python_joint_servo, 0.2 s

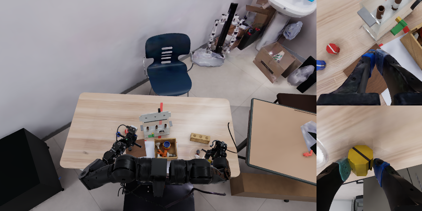R joints 9 41 -11 53 53 -11 -77, 160 -319 19, -24 13 -96, -48 -88 0, 29. L joints 14 -57 19 114 -46 4 30, 268 168 165, 63 -32 -71, -45 -89 0, 0. Camera -176 15 1324, 50 2 -86, 4 -100 1
right.servo_j([0.153, 0.708, -0.192, 0.921, 0.919, -0.190, -1.341])
right.gripper.move(0.029)
left.servo_j([0.245, -0.997, 0.329, 1.997, -0.799, 0.076, 0.516])
left.gripper.move(0.000)

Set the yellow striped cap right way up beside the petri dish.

right.servo_j([0.151, 0.707, -0.196, 0.918, 0.925, -0.185, -1.338])
right.gripper.move(0.015)
